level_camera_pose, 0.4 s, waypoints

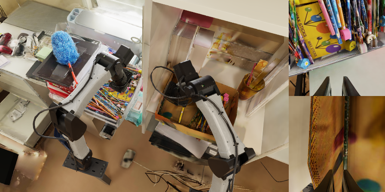R 114 683 402, -33 88 34, 84 44 -32, 12. L -73 729 484, 18 96 20, 51 -27 82, 15. Camera 962, 2 86 51, 100 -2 0
R529671351467588534584544468012 L482682371518596520551473582015

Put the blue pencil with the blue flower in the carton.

R528674351471590531586539468012 L481694379500599515529486595016
